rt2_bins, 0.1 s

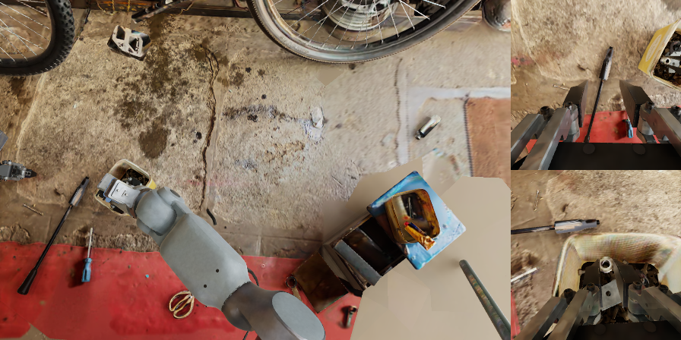R 491 212 90, 28 64 -72, 91 -41 -1, 16. L 494 366 224, 14 -6 -99, -11 -99 5, 36. Camera 322 -163 1028, 25 -1 -97, 4 -100 2

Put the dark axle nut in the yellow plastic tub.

0 128 128 126 128 128 128 255 128 128 128 128 128 128 165
